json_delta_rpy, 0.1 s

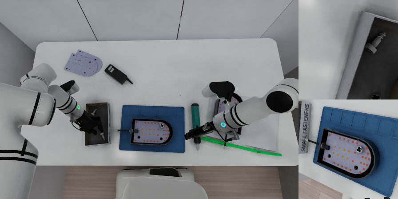R 231 -123 163, -18 46 -87, 24 -83 -50, 22. L 258 241 51, -34 -31 -89, 39 -91 17, 23. Camera 157 -2 852, 28 4 -96, 2 -100 -3

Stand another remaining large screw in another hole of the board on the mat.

{"right": {"grip": 0.36}, "left": {"position": {"x": -1.7, "y": -1.2, "z": -3.4}, "grip": 0.37}}
